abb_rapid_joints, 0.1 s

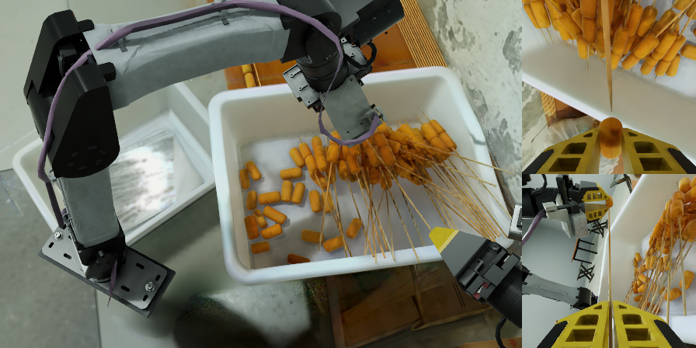R joints 13 52 15 19 -56 53, 208 -119 188, 33 93 -17, 31 -27 -91, 2. L joints -35 102 93 -60 -6 91, 350 90 184, 35 -11 -93, -76 55 -35, 15. Camera -78 -16 802, 38 21 -90, 47 -88 0
T_ROB_R: MoveAbsJ [13.4,51.6,15.0,18.9,-56.0,52.6], vmax, fine, tool0;
T_ROB_R: g_MoveTo 2.4;
T_ROB_L: MoveAbsJ [-34.5,102.4,93.2,-60.0,-6.4,91.1], vmax, fine, tool0;
T_ROB_L: g_MoveTo 15.0;

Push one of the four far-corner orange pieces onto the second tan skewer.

T_ROB_R: g_MoveTo 1.3;
T_ROB_L: MoveAbsJ [-35.2,102.5,93.2,-60.4,-7.2,89.1], vmax, fine, tool0;
T_ROB_L: g_MoveTo 11.0;
